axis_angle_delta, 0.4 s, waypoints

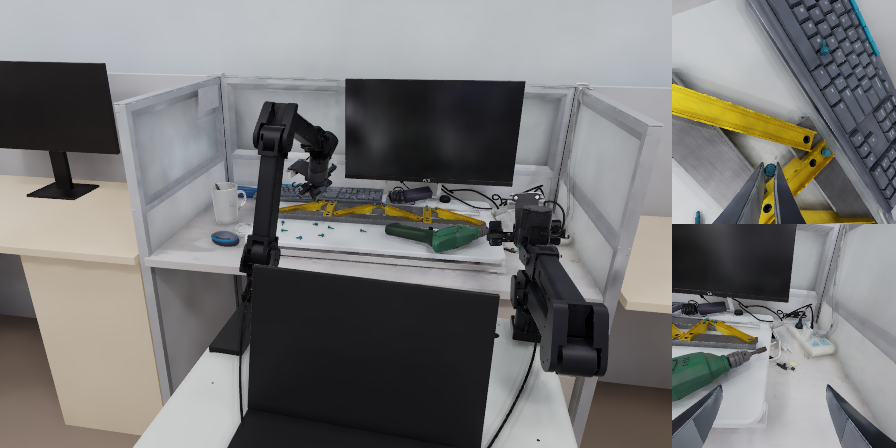R 243 -293 111, 99 2 -11, 3 -99 11, 88. L 466 288 58, 46 19 -87, 82 -47 33, 9. Camera -964 -97 593, 90 20 -39, 22 -98 1

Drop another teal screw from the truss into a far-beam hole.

right position: 0.0 0.0 0.0
left position: 1.9 -1.2 0.8; rotation: 0.82 -0.35 -0.45 19.9; gripper: 0.0
